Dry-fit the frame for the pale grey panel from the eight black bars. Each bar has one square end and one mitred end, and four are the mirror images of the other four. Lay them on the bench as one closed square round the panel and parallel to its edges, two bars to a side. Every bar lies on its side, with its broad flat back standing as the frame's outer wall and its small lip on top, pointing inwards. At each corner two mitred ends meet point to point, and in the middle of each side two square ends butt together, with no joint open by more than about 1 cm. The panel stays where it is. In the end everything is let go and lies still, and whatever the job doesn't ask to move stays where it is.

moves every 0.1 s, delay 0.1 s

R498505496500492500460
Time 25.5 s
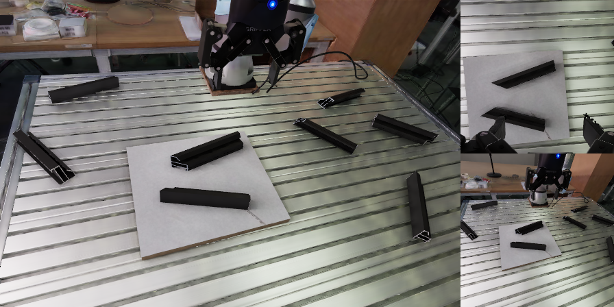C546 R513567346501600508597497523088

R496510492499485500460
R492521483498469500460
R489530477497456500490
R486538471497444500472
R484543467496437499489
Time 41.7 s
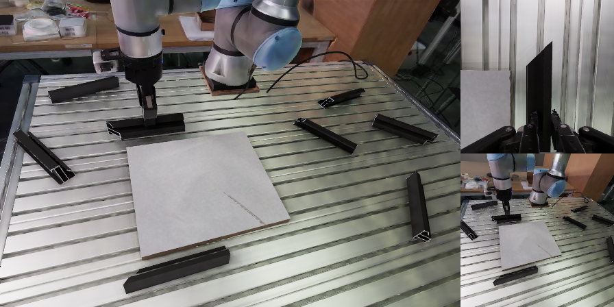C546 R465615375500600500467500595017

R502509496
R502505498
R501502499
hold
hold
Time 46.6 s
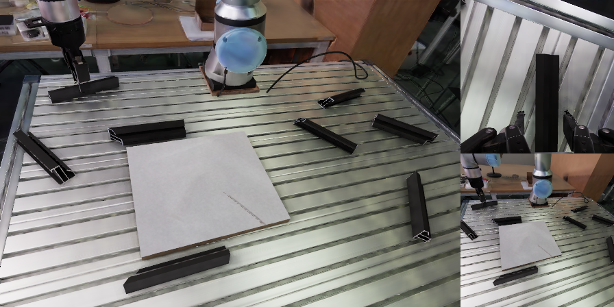C546 R415618408500600500441500580048

hold
hold
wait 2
R500499500500500500460
R500500500500500500460
R500500500500500500460
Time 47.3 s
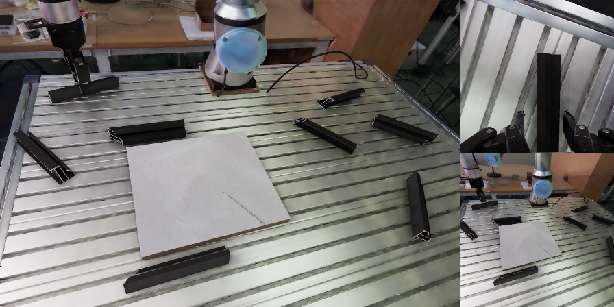C546 R415619408500600500440500580048

hold
R500500500500500500464
R500500500500501500481
R500486500500501500483
R500473500500501500483
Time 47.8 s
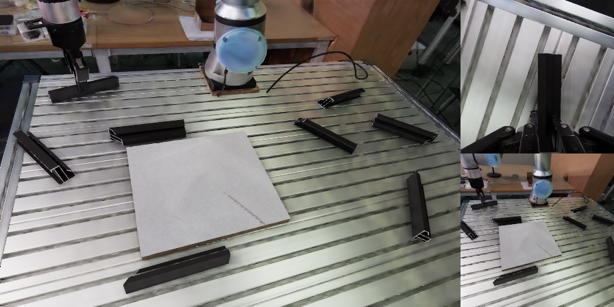C546 R415619408500600500441500580018

R503450492500504500483
R507431484500508501490
R517439463500519501490
R526454444500529500490
R534472428500538500490
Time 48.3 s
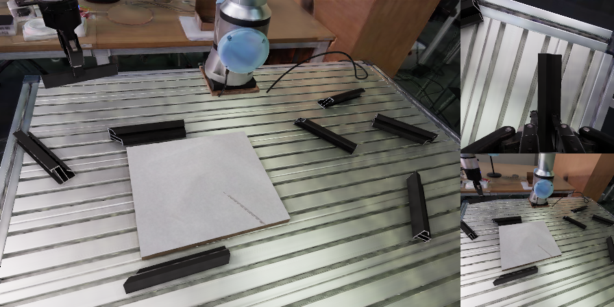C546 R417605404500600500447500585018

R538486418500543500490
R541494413500546500490
R542499410500547500490
R543502409500548500490
R543503408500548500490
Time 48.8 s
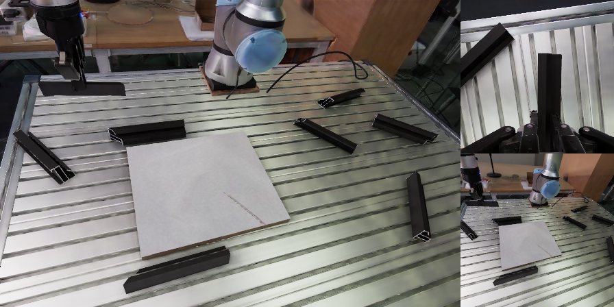C546 R428600380500600500488500599018

R543503408500548500490
R543503408500548500490
R544503408500548500490
R544503408500548500490
R544503407500548500490
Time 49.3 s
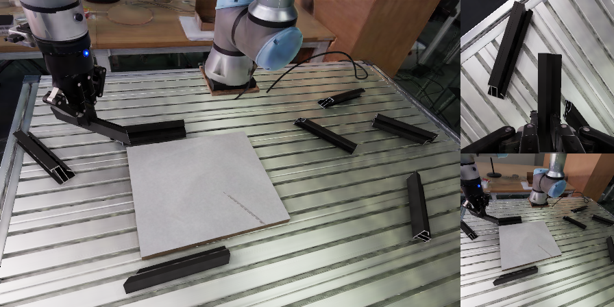C546 R442601353501600500538500593018

R544503407500548500490
R544503408500548500490
R544504408500548500490
R541506414500545500490
R538509420500542500490
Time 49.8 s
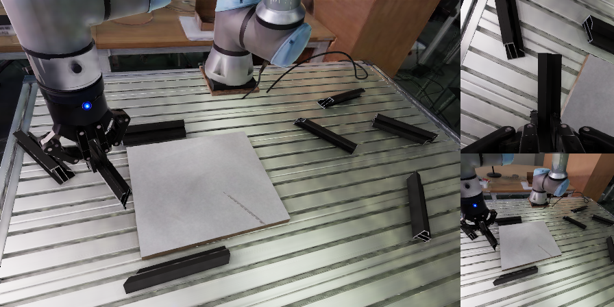C546 R455602325501600500578500563018

R530515438500532500490
R522520454500524500490
R513517471500515500490
R507512483500508501490
R503507491500504501490
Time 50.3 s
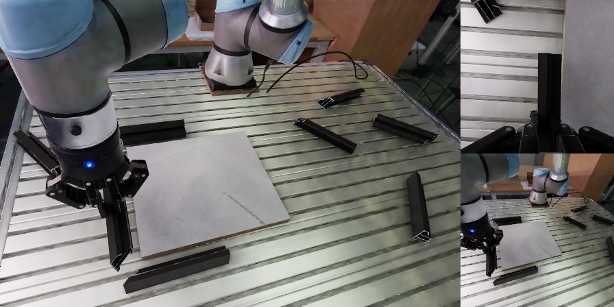C546 R464606308501600500594499535018

R501504496
R500502498
hold
hold
hold
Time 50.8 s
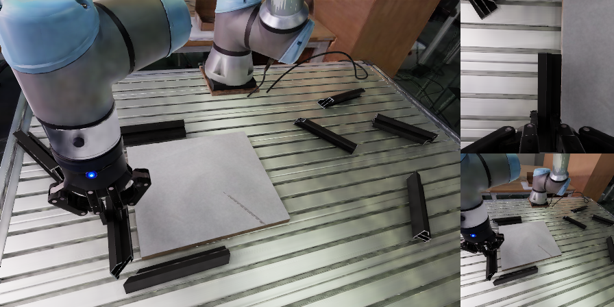C546 R464608306500600500595500532018

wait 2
R500508500
R500517500
R500524500
R501529501
R502528501
R503525500
R505519500
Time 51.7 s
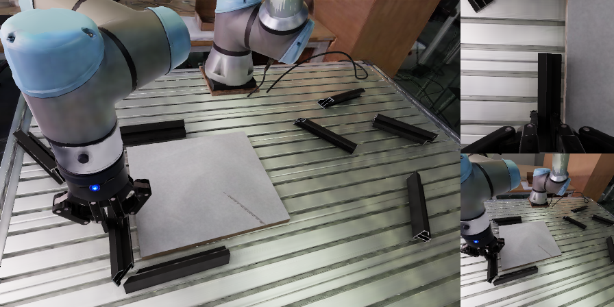C546 R464614306500600500595500532018

R507514499
R506509499
R505505500
R503503500
R502502501
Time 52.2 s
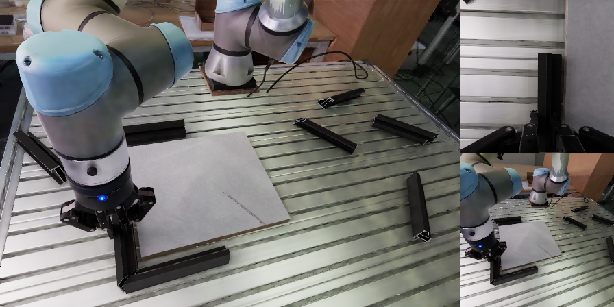C546 R465618306500600500595500532018

hold
hold
R501500501501500499540
R500500500500500499540
R500488500500500499540
R500475499500500500540
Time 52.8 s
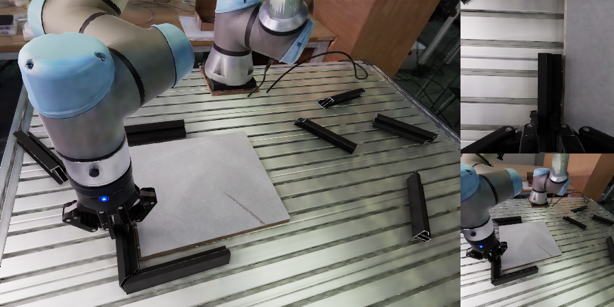C546 R466618306500600500595500532021

R492454507499498502534
R485436515498495504517
R470442533497489508500
R457453549495484511500
R447470563494480514500
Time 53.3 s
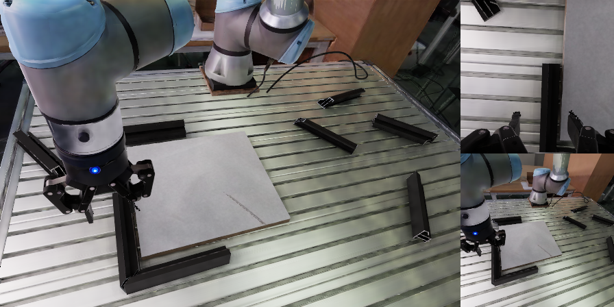C546 R463606309498600499593503536058

R440482570492478515500
R437489574491476516500
R435493576491476516500
R435495577490475516500
R436496577489475516500
